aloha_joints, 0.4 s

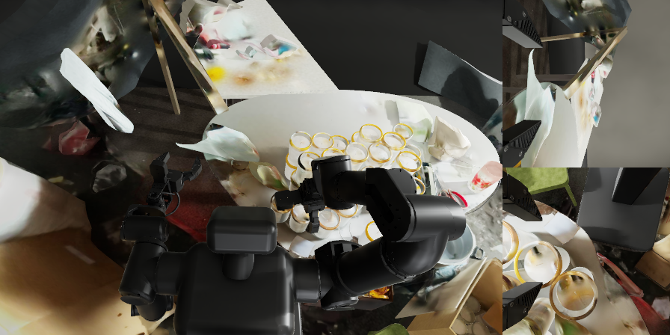R joints -4 -163 -6 -151 -78 9 36, 255 -209 126, 0 0 -100, 97 24 0, 95. L joints 6 7 14 -157 13 71 -10, 479 235 159, 96 -14 -26, -14 -99 1, 108. Camera -168 -27 1103, 53 1 -85, 3 -100 1
[0.109, 0.130, 0.242, -2.742, 0.229, 1.232, -0.168, 1.00, -0.073, -2.850, -0.100, -2.627, -1.367, 0.160, 0.622, 0.89]

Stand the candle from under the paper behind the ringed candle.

[0.109, 0.130, 0.242, -2.742, 0.229, 1.232, -0.168, 1.00, -0.013, -2.826, -0.163, -2.582, -1.500, 0.283, 0.596, 0.88]
